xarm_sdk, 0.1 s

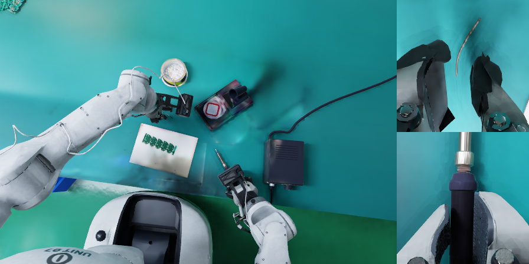R 303 -298 19, 55 44 -71, 62 -78 0, 14. L 487 -48 18, 4 -22 -97, -100 3 -5, 12. Camera 275 -190 945, 17 2 -99, 12 -99 0
right.set_servo_cartesian([303.2, -297.8, 18.7, 179.9, -44.8, 38.3])
right.set_gripper_position(101)
left.set_servo_cartesian([486.6, -48.0, 18.3, -177.1, -12.8, -92.3])
left.set_gripper_position(86)

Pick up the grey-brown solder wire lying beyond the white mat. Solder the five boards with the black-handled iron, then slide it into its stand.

right.set_servo_cartesian([303.5, -297.9, 18.9, 179.9, -44.9, 38.2])
right.set_gripper_position(60)
left.set_servo_cartesian([490.1, -46.1, 15.4, -176.4, -12.3, -98.8])
left.set_gripper_position(92)
